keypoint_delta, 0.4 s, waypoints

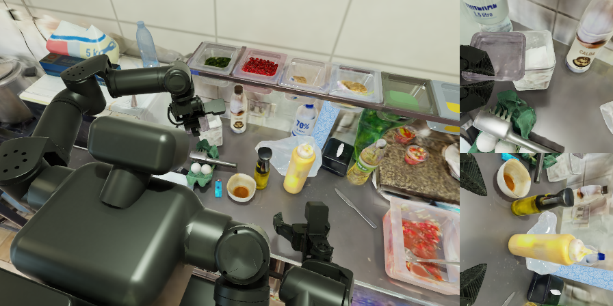R 212 769 371, 2 58 81, 100 1 -3, 95. L -134 780 740, 3 90 43, 21 42 -88, 8. Camera 959, 0 78 62, 100 0 0

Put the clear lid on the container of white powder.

L551500516489495509489502493
